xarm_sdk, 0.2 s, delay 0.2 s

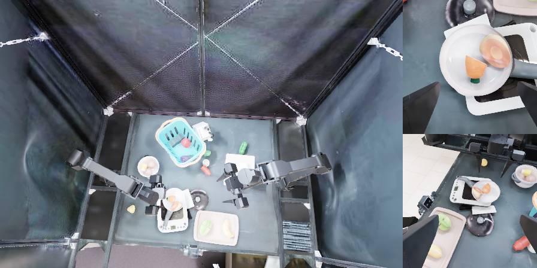R -93 -120 305, -22 75 -62, 96 28 0, 86. L -99 164 116, -1 -48 -88, -100 3 0, 83. Camera -270 -59 1351, 38 3 -92, 3 -100 -2
right.set_servo_cartesian([-92.6, -119.7, 304.6, -179.9, -51.5, 105.9])
right.set_gripper_position(850)
left.set_servo_cartesian([-98.5, 163.6, 115.8, -180.0, -28.9, -91.6])
left.set_gripper_position(818)

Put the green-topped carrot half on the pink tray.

right.set_servo_cartesian([-92.6, -119.7, 304.8, -180.0, -51.5, 106.1])
left.set_servo_cartesian([-100.5, 165.8, 114.1, -179.6, -29.3, -88.8])
left.set_gripper_position(829)
